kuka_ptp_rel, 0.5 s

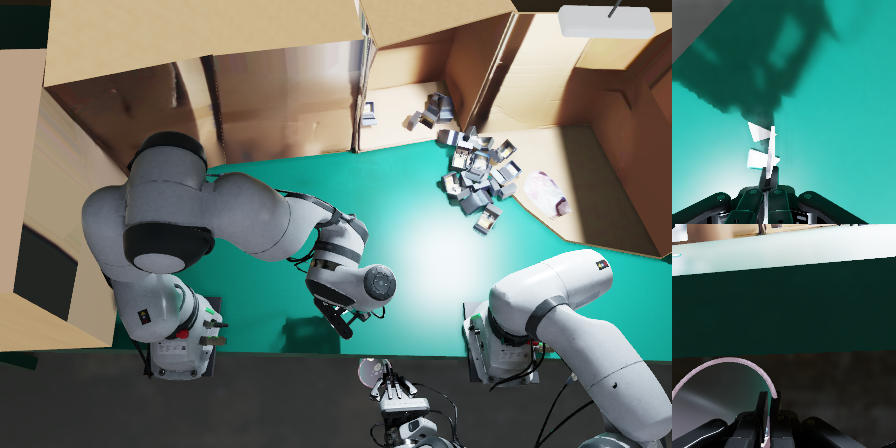R joints 22 -78 139 -125 20 122 138, -99 -132 -110, 92 11 -37, 8 -99 -10, 7. L joints -66 11 -20 -144 23 143 121, 45 -6 39, 16 17 -97, 72 66 23, 3. Camera -300 29 1284, 42 -1 -91, 2 -100 1

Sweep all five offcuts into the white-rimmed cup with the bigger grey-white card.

R: GRIP(0.0)
L: PTP_REL {A1 0.30, A2 -0.11, A3 0.92, A4 -1.26, A5 0.59, A6 1.36, A7 -0.48}
L: GRIP(0.0)
